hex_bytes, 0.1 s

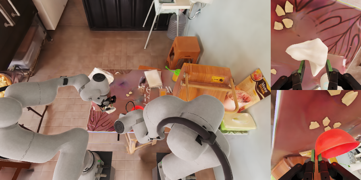R 61 1039 409, 40 79 47, -53 -22 82, 5. L -189 1030 494, 1 100 -3, -95 0 -32, 48. Camera 1124, 1 85 52, 100 -1 0

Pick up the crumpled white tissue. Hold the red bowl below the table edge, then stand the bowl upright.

85B7B67AB7E580B7DDFFF800800800800800800E95
